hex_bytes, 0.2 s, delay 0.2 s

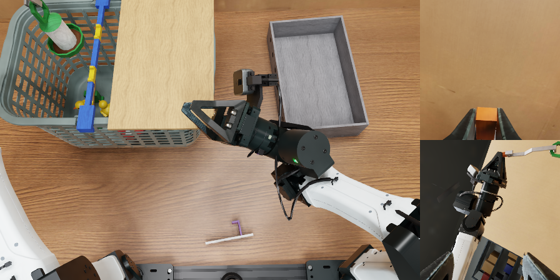R -44 514 241, -87 -44 23, -34 87 37, 53. L -355 364 395, 3 -6 100, 99 -16 -4, 14. Camera 895, -3 94 34, 100 4 0

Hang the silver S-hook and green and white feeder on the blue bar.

8008008008008008006DF6708E18EA7DD6B487CFFF
